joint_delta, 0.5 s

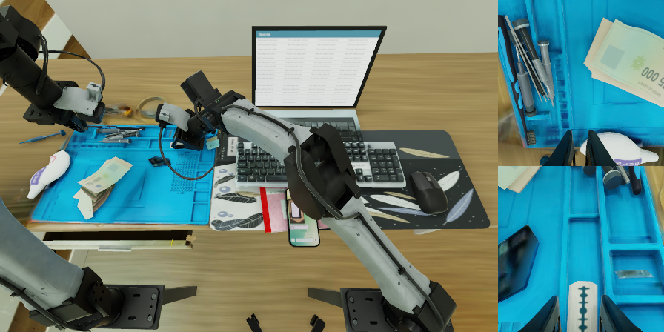R joints 44 159 140 -33 -34 -34, 403 219 28, -2 76 -65, 100 1 -2, 28. L joints 17 117 109 -82 0 109, 372 409 141, -1 0 -100, -100 4 1, 11. Camera 55 0 564, 45 2 -89, 1 -100 -1

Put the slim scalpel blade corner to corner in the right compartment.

R500430491447514518499 L500500500500500500499
